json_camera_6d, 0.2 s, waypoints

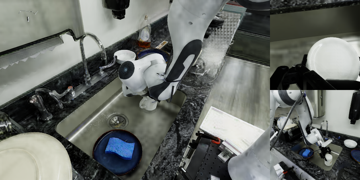R 90 32 862, 35 31 88, 75 47 -47, 81. Camera 673, 5 -76 -65
{"arm": {"position": [0.090, 0.032, 0.862], "rotation": [0.560, -0.826, 0.068, 0.749, 0.470, -0.466], "gripper": 0.081}}

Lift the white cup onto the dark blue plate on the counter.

{"arm": {"position": [0.098, 0.019, 0.843], "rotation": [0.553, -0.831, 0.062, 0.744, 0.460, -0.485], "gripper": 0.041}}
